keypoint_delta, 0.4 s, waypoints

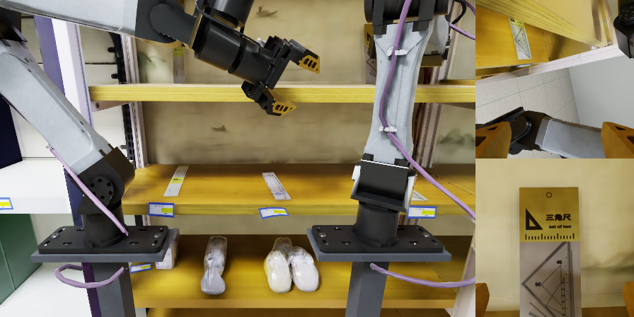R 424 -73 806, 4 -13 99, 100 0 -4, 92. L 110 21 498, 85 37 37, 47 -86 -21, 61. Camera 293, 0 29 96, 100 0 0

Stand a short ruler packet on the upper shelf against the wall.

R498496489490501497499503502 L519562481471532551447505548
